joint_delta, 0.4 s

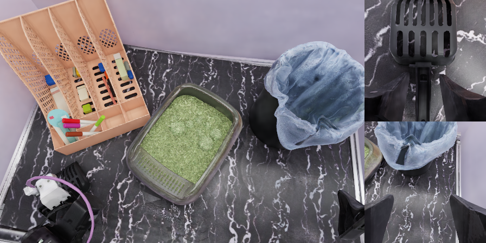R joints -7 55 73 -42 -9 -12, 289 -321 352, 92 3 -39, 10 -98 15, 88. L joints -26 57 23 -39 -41 -65, 184 312 42, 48 49 -73, 71 -70 -1, 45. Camera 229 2 775, 33 5 -94, 15 -99 0

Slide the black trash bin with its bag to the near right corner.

R538542522510519514500 L530478593412515542501
